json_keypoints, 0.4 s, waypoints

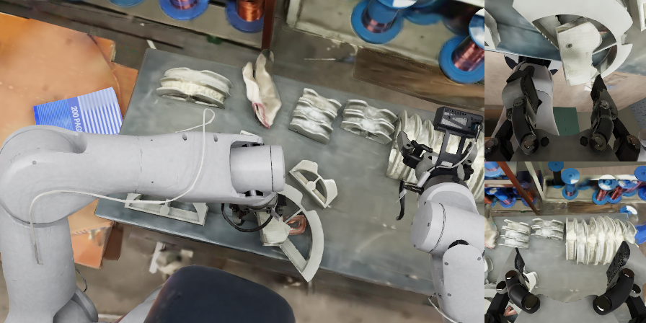R 561 -252 385, 79 10 -60, 12 -99 0, 121. L 329 6 255, -11 -13 -99, 42 -91 7, 74. Camera 200 -4 1213, 22 9 -97, 37 -93 0
{"right": {"points": [465.5, -263.7, 456.9, 552.0, -182.3, 384.6, 569.0, -321.8, 384.4]}, "left": {"points": [342.3, 21.5, 373.3, 348.8, -36.5, 258.4, 309.4, 48.7, 251.7]}}

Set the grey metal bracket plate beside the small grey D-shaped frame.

{"left": {"points": [346.3, 0.8, 364.7, 357.6, -54.6, 248.9, 308.8, 25.3, 243.9]}}
